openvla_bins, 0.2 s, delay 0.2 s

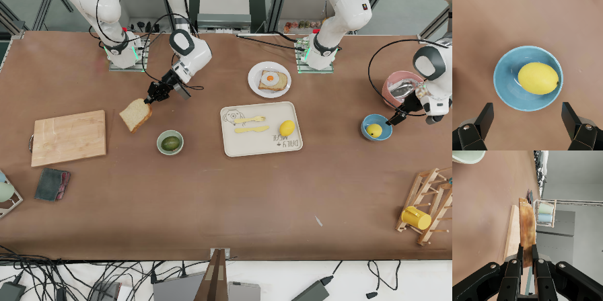R -343 -215 996, -77 64 7, -20 -14 -97, 13. L 723 -145 990, -2 33 94, -67 70 -25, 83. Camera 1035, 1 -33 -95

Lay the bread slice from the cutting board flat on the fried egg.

148 121 131 128 124 116 39 128 128 128 128 128 128 240
